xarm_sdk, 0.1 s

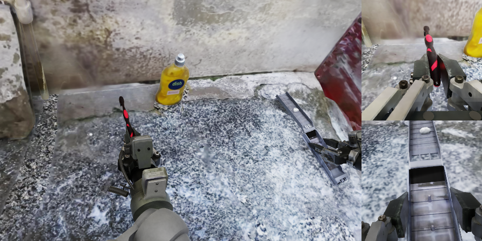R 586 -460 48, 75 25 -62, 32 -95 0, 49. L 569 121 151, 94 11 -33, 12 -99 0, 14. Camera 151 203 844, 53 -25 -81, -13 -97 21
right.set_servo_cartesian([586.3, -460.0, 48.4, -179.9, -52.0, 18.6])
right.set_gripper_position(474)
left.set_servo_cartesian([569.2, 121.5, 150.8, 179.8, -71.0, 7.0])
left.set_gripper_position(131)

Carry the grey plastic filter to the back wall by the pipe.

right.set_servo_cartesian([578.5, -429.3, 49.1, -180.3, -52.4, 26.9])
right.set_gripper_position(62)
left.set_servo_cartesian([569.2, 121.4, 150.9, 179.5, -70.9, 7.3])
left.set_gripper_position(4)
